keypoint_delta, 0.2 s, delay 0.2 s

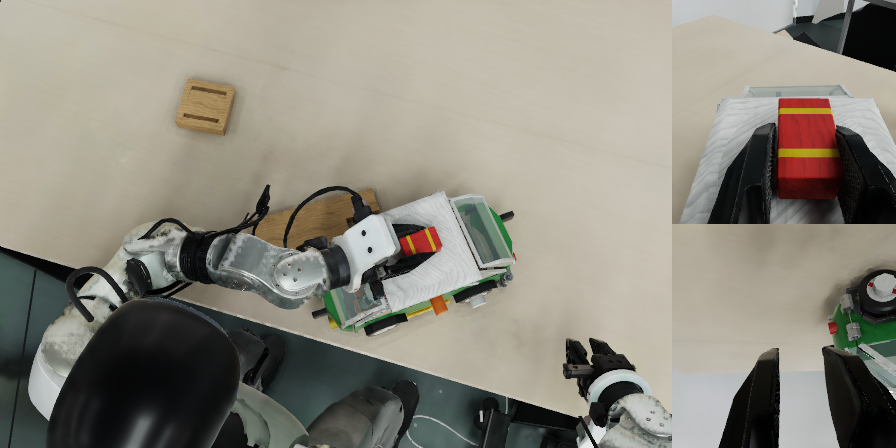R 301 806 101, -4 76 64, -100 -5 0, 24. L 103 760 216, 92 24 33, 34 -1 -94, 28. Camera 928, 0 95 30, 100 0 0

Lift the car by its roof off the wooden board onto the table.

R500500500495500500504500500 L500507496490504523510503470
